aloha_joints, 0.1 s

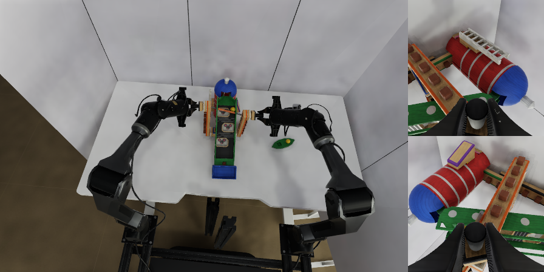R joints 12 89 -77 33 47 74, 392 -135 225, 50 53 -69, -80 -4 -60, 18. L joints -16 88 -77 -26 37 -82, 415 130 226, 60 -46 -65, 74 3 67, 17. Camera -149 49 993, 49 3 -87, 7 -100 1
[-0.283, 1.542, -1.341, -0.456, 0.649, -1.423, 0.17, 0.208, 1.548, -1.350, 0.578, 0.817, 1.292, 0.18]

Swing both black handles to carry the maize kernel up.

[-0.272, 1.557, -1.346, -0.491, 0.619, -1.362, 0.00, 0.196, 1.595, -1.389, 0.614, 0.767, 1.236, 0.00]
